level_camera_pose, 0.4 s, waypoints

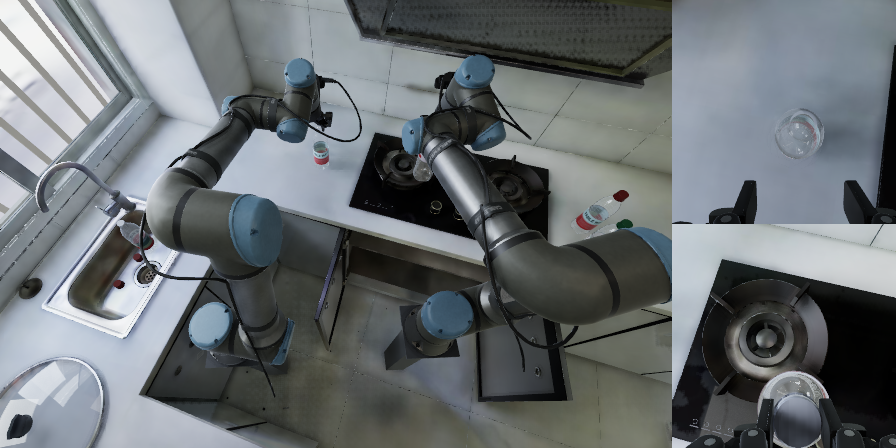R 296 746 736, 2 93 37, 100 0 -6, 33. L -92 804 825, 4 93 37, 99 0 -10, 60. Camera 1075, -2 87 49, 100 2 0
R574687434502593537600500494033 L477701456504593537599500490060

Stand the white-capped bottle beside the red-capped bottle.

R609686430509593536597500475000 L479701457504593537599500489060
